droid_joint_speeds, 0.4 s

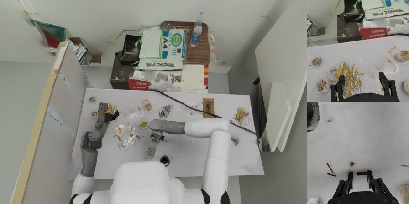R joints 78 19 -120 -90 -11 5 55, 335 -62 16, 0 0 -100, 32 95 0, 28. L joints 5 22 4 -124 -35 61 16, 469 215 198, 80 -14 -59, -16 -99 1, 72. Camera 74 -16 1253, 39 -2 -92, -4 -100 1

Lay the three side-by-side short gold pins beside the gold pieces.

[0.24, 0.13, 0.11, -0.28, 0.13, 0.03, 0.19, 0.62, 0.00, 0.00, 0.00, 0.00, 0.00, 0.00, 0.00, 0.00]
